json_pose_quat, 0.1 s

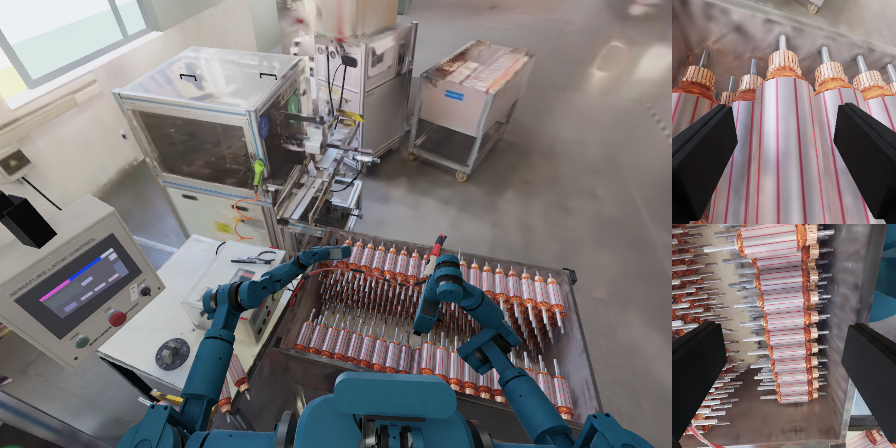R 418 -155 235, 2 7 -100, -94 33 1, 61. L 817 100 100, 68 -37 -63, -22 -93 31, 53. Camera -116 59 1202, 70 5 -71, 5 -100 -2
{"right": {"position": [0.418, -0.155, 0.235], "rotation": [0.027, -0.578, 0.815, 0.023], "gripper": 0.061}, "left": {"position": [0.817, 0.100, 0.100], "rotation": [0.189, 0.903, -0.040, 0.384], "gripper": 0.053}}

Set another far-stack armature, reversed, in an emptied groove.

{"right": {"position": [0.419, -0.155, 0.235], "rotation": [0.027, -0.578, 0.815, 0.024]}, "left": {"position": [0.815, 0.097, 0.090], "rotation": [0.189, 0.903, -0.041, 0.383], "gripper": 0.052}}
